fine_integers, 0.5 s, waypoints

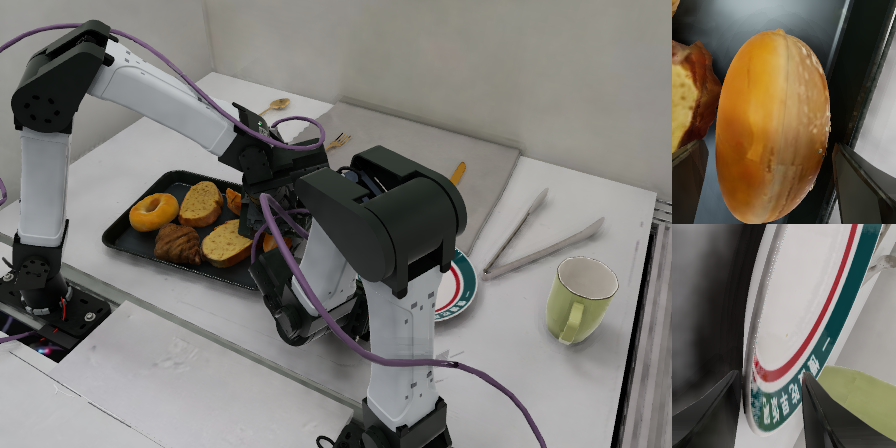R 236 -166 29, 87 -14 -48, 48 -5 88, 27. L 283 60 41, 51 22 -83, 36 -93 -3, 56. Camera -313 -374 709, 66 35 -66, 47 -88 0
23568,-16637,2909,16456,14358,8260,2737,28318,5953,4143,-28347,-5110,-8610,5604

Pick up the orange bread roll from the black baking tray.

23558,-16618,2244,16556,14776,8252,2334,28287,6173,3395,-28328,-5198,-8674,5290
